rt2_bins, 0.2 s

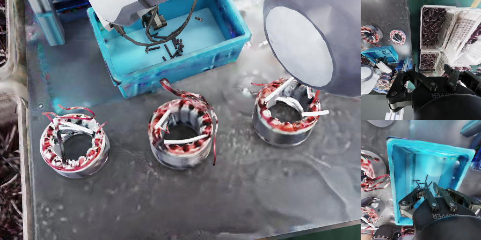R 604 -62 83, 4 -2 -100, 97 22 3, 24. L 348 353 394, 47 0 -88, 2 100 1, 88. Camera -1 4 856, 44 -8 -89, -25 -97 -3

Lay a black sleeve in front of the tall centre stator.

0 128 129 116 128 128 107 186 128 128 128 128 128 128 0
